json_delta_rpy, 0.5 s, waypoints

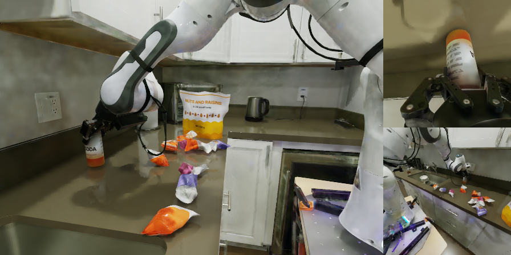R 818 -5 98, 59 0 -81, 0 100 0, 59. Camera 237 527 307, 36 -91 -22, -93 -37 2

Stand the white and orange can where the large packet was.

{"arm": {"position": {"x": -12.4, "y": 5.1, "z": 20.0}, "rotation": {"roll": 0.0, "pitch": 0.2, "yaw": 0.0}, "grip": 0.22}}
